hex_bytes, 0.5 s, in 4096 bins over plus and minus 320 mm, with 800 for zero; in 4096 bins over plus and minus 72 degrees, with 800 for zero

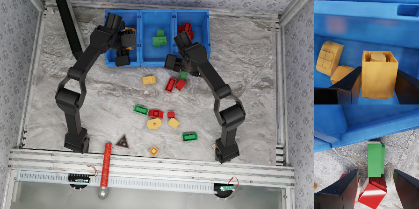R 121 1148 390, -4 99 9, 97 6 -23, 38. L -133 1145 505, 33 90 28, 14 25 -96, 29. Camera 1223, 0 98 20, 100 0 0

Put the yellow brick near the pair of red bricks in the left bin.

7EB81491183778D7E891B7CC7CF8B58037F87EDFFF
